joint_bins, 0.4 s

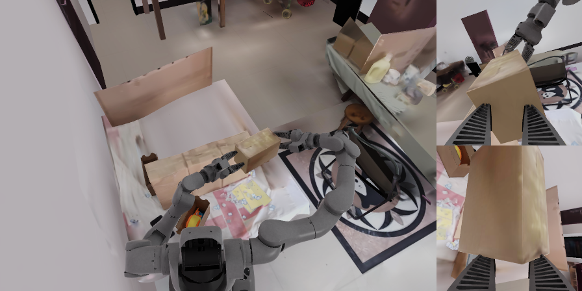R joints 27 -80 -77 -57 24 64 61, 590 -394 521, 51 63 -59, 56 28 78, 62. L joints 34 9 38 -140 23 66 -43, 491 -196 520, 55 -78 -31, -82 -45 -35, 59. Camera -174 -43 1602, 57 -3 -82, -7 -100 -1

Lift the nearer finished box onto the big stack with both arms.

142 129 133 95 120 87 127 131 121 133 90 138 107 107 104 128
